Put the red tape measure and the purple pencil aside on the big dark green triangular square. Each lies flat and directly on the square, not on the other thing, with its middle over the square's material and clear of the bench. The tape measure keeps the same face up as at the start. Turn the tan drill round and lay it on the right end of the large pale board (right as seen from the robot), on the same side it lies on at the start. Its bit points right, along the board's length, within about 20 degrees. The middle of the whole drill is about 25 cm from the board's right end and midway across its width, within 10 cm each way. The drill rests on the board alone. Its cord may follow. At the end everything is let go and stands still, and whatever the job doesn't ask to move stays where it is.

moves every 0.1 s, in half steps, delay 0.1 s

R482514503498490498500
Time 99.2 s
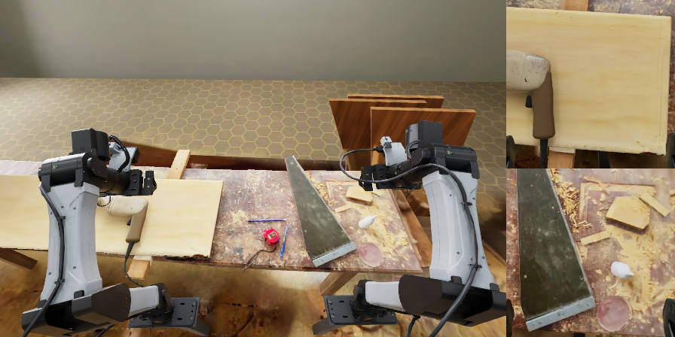C549 R589633349498588547600500503098 L411630346496586550600502504098

R466526504496478494500
R445540507495466490490
R437542508495458488490
R434544506497456486490
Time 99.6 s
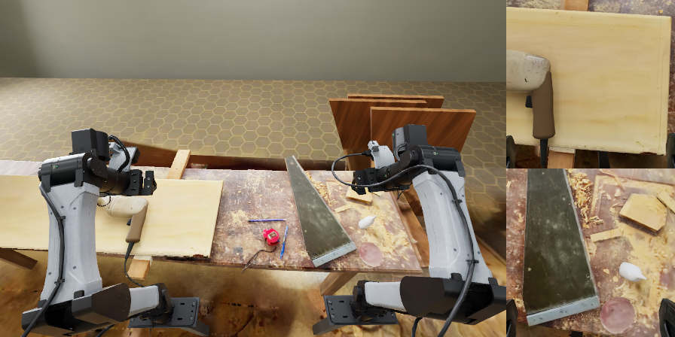C549 R583639350494590543599500515091 L411630346496586550600502504098

R435544508497454484494
R436546506495454484491
R437546508495454484494
R437552510495454484491
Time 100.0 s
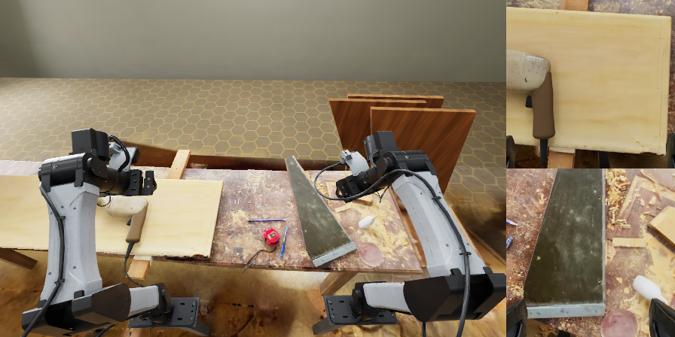C549 R571647351489592538592495539079 L411630346496586550600502504098

R435556512493454484494
R435556510493454484491
R435556510493452484494
R435556510493452484491
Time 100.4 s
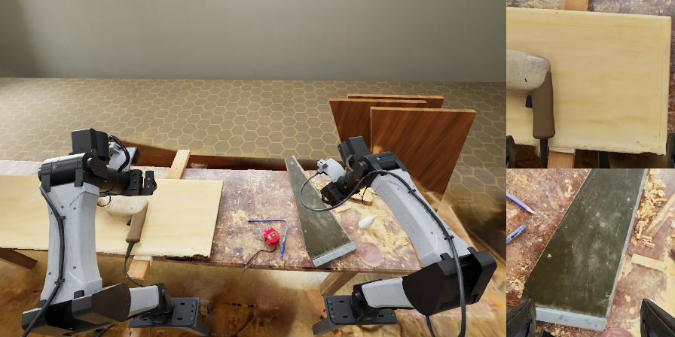C549 R560656353487594531579491560068 L411630346496586550600502504098

R435556510493452484494
R433556510493452484491
R435556510493452484494
R433556510493452484491
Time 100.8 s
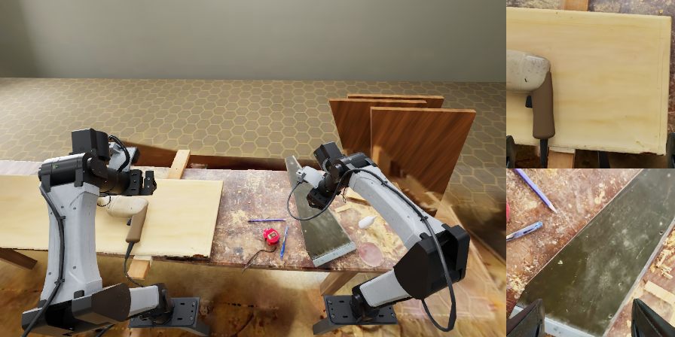C549 R548665354487596523561490579056 L411630346496586550600502504098

R433554512495452486494
R431550516497450486491
R429544518499450488494
R426538524501450488491
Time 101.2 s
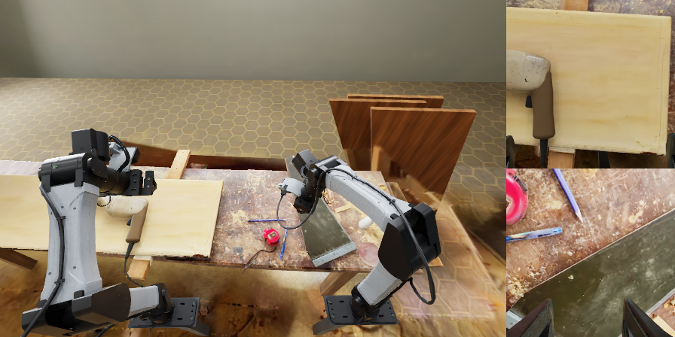C549 R538676354490599512539492592045 L411630346496586550600502504098

R424536525501450490494
R428538526501450490491
R437536522500454492494
R451524519502464494500
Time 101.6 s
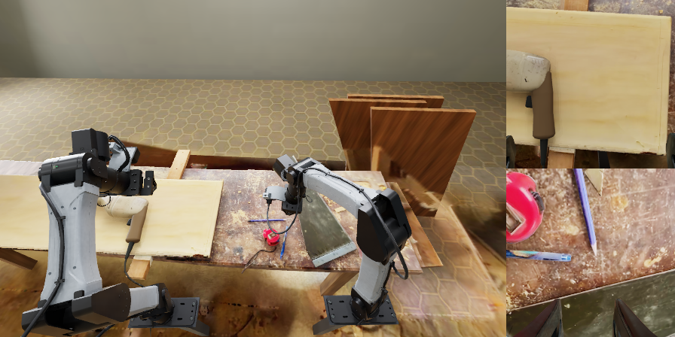C549 R528684355494600506515495599034 L411630346496586550600502504098

R463520520504474498500
R471520520506482500500
R475522519506488500500
R477522513504490498500
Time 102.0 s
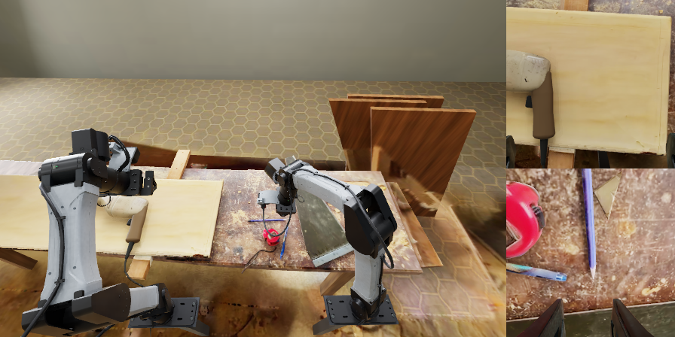C549 R524689357495600505503496600032 L411630346496586550600502504098

R481520509502492498500
R484520507502492498500
R484518507502494500500
R484520505502494498500
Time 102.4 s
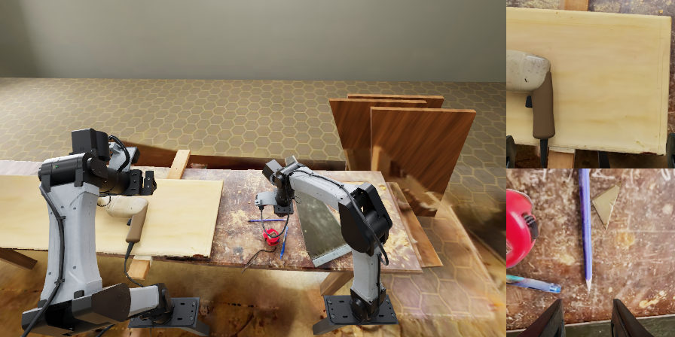C549 R522692358495600505501495600032 L411630346496586550600502504098

R486522503500494498500
R488520501500494498500
R492514502
R492510502
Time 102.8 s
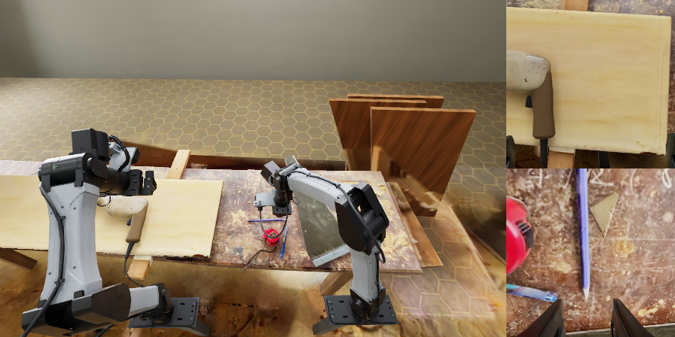C549 R521694358495600505500495600032 L411630346496586550600502504098

R494508500
R494510500
R494510500
R494510500
R494510500
R494510500
R496508500
R496506500
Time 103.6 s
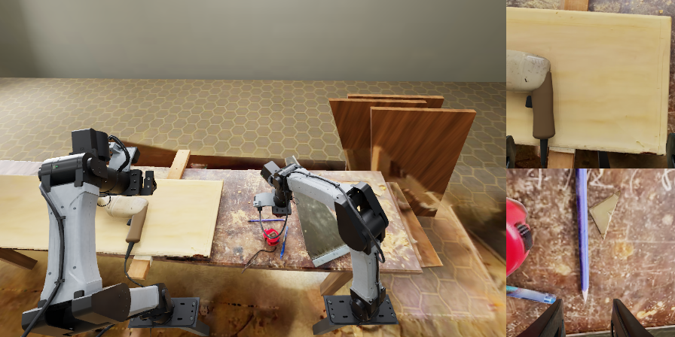C549 R520694358495600505499495600032 L411630346496586550600502504098

R496506500
R496506500
R496506500
R496506500
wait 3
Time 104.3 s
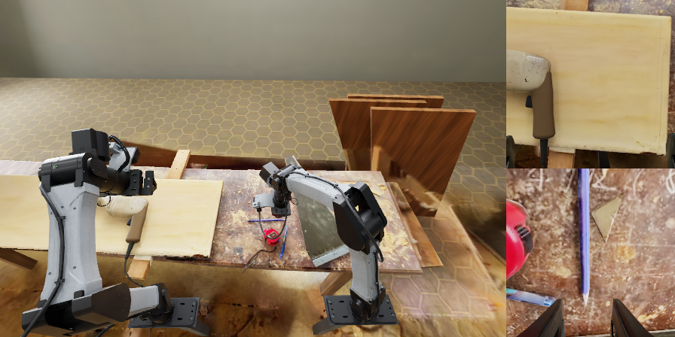C549 R520695358495600505497495600032 L411630346496586550600502504098

hold
R498504500
R498510500
R498514498498500498500
R500518496
R500520494494502496500
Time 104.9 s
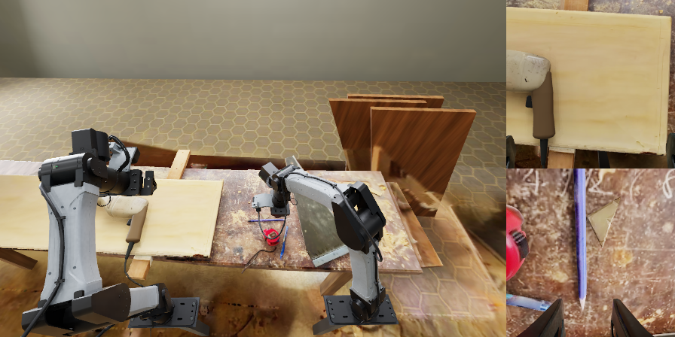C549 R519696359495600506497494600032 L411630346496586550600502504098

R498518496
R498516498
R496514500
R498512500
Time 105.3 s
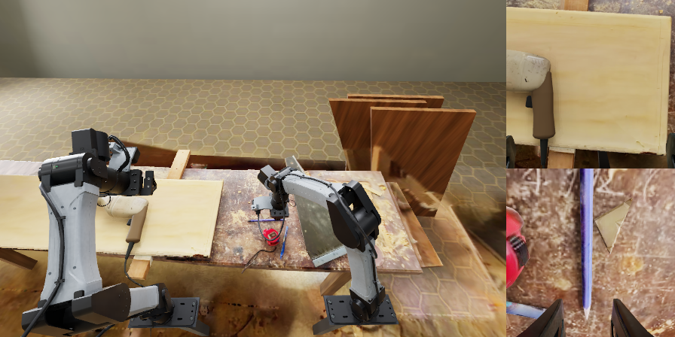C549 R519700358497600504496496600032 L411630346496586550600502504098

R500516496496504498500
R502520494494504498500
R500520494494504498500
R500516496
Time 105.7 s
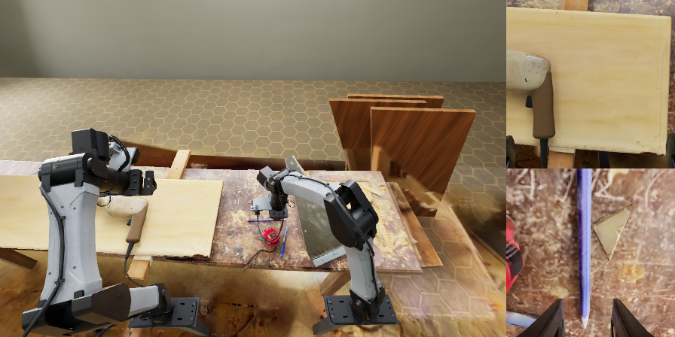C549 R518702358498600503496497600032 L411630346496586550600502504098

R500514498
R500514498498504498500
R502518494496504498500
R502522492494504496500
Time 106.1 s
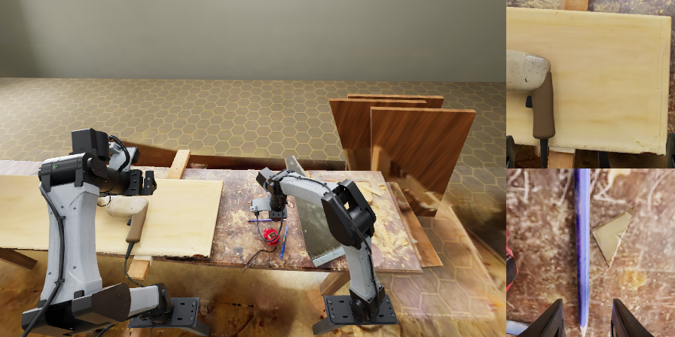C549 R518704359498600502496497600032 L411630346496586550600502504098

R502518494496504498500
R502518496496504498500
R502516496496504498500
R502518496496504498500
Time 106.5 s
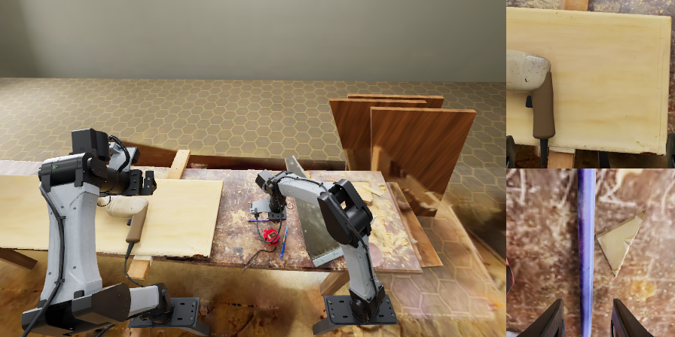C549 R518707358499600501496499600032 L411630346496586550600502504098

R502518498496504498500
R502516498
R502514498
R500500500500500500500
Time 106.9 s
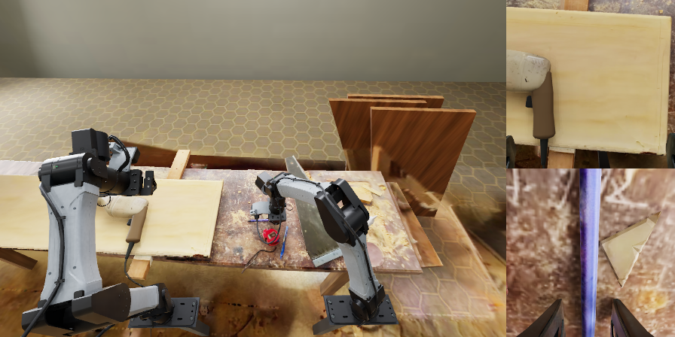C549 R518709358500600499496501600032 L411630346496586550600502504098

hold
R500498500
R500496500
R500494498
R500492498
R500492498
R500494498
R500494498
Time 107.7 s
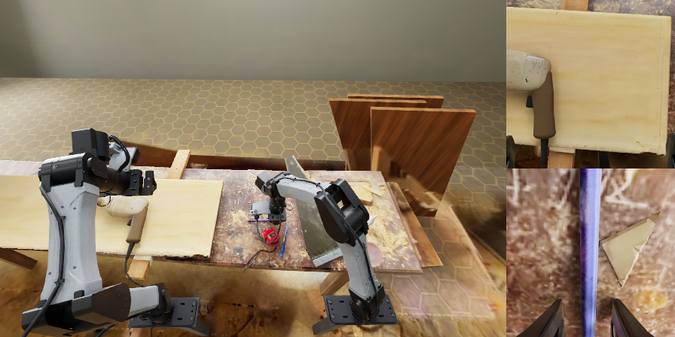C549 R518709358501600499496501600032 L411630346496586550600502504098

R500494498
R500494498
R500500498
R500508498
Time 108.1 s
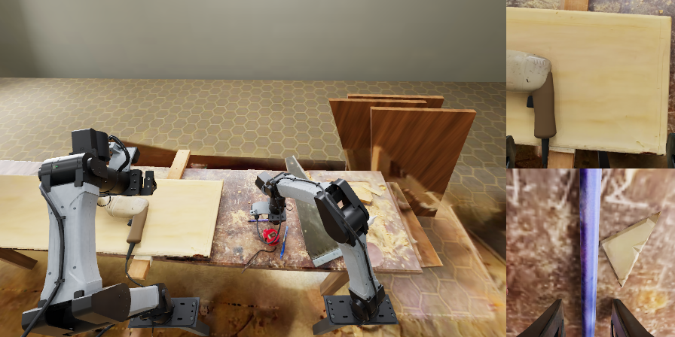C549 R518709358501600499496501600032 L411630346496586550600502504098

R500508498500500500495
R502506498500500500495
R502506496498500500491
R502506496498500500491
R502506496498502500491
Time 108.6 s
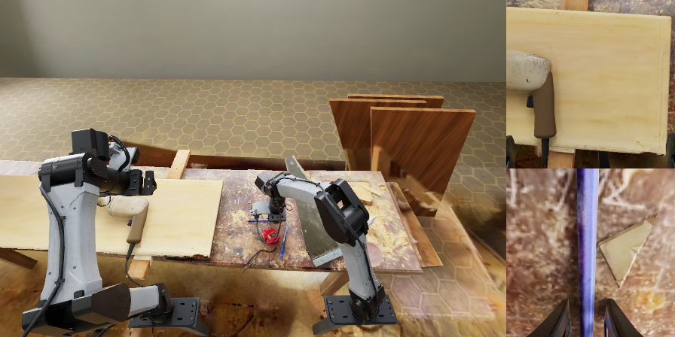C549 R518709358500600500496500600023 L411630346496586550600502504098

R502506496498502500491
R504506496498500500492
R504506496498502500494
R504506498500502500495
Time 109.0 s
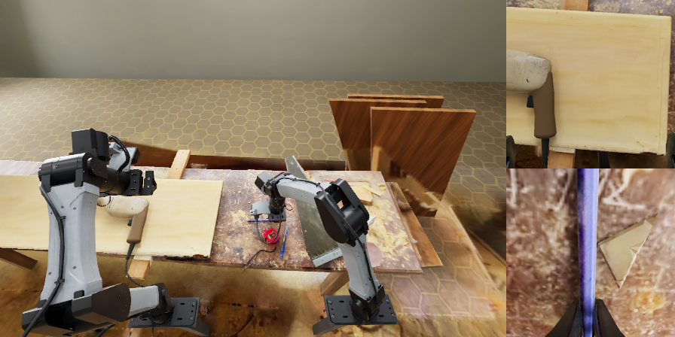C549 R518709358500600500496500600009 L411630346496586550600502504098

R504506498500502500495
R504506496498502498495
R504506496498502500495
R504506496498502500495
R504480496502502502506
R504452498506502504500
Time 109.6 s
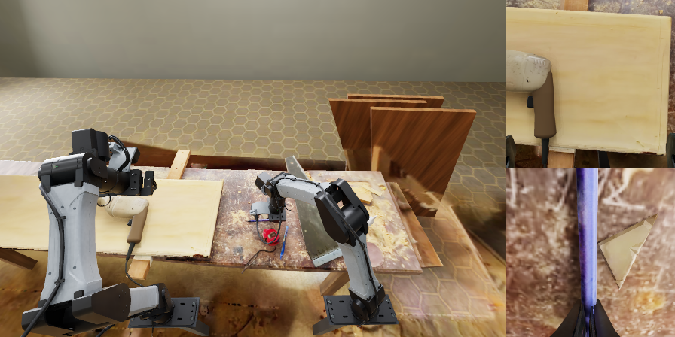C549 R518709358500600500496500600007 L411630346496586550600502504098

R504418498511502509500
R502382502517502513500
R513384513519512515500
R525404522517524515500
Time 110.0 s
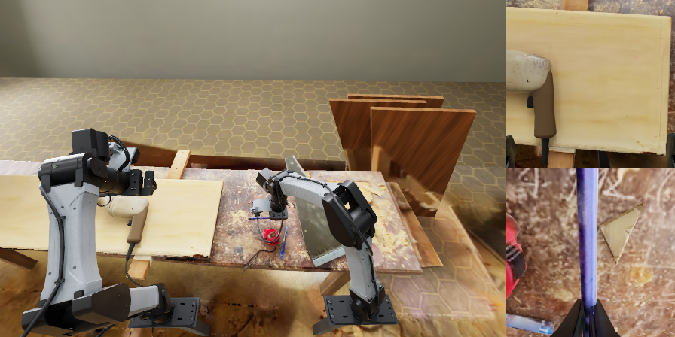C549 R519701358498600503496496600007 L411630346496586550600502504098

R538444526509538511500
R554468527504550508500
R562482528500556506500
R563482526500558506500
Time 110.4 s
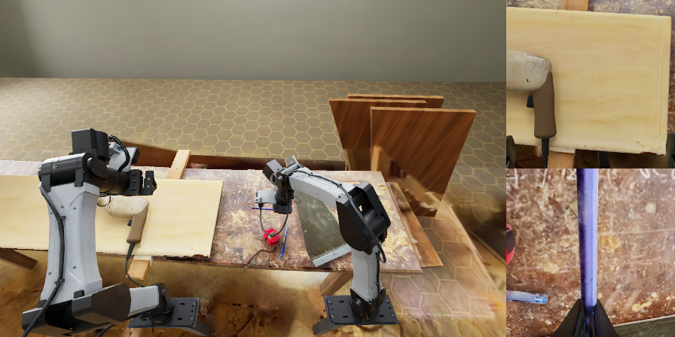C549 R523694361495600508510492599007 L411630346496586550600502504098

R560480528500558506500
R561482526500558506500
R561482526500560506500
R561484526500560506500
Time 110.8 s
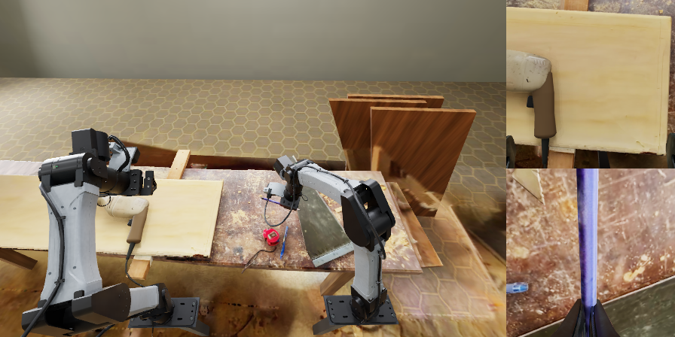C549 R531695366496600508536494593007 L411630346496586550600502504098

R561486526500560506500
R561488526500558506500
R560490528500558506500
R560492528498558504500
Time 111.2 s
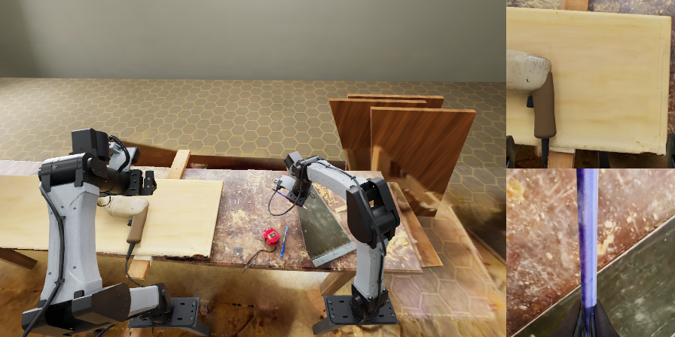C549 R540695370497600509560495580007 L411630346496586550600502504098

R558494530498560504500
R556494533500560504500
R554496537500560506500
R556498537500560506500
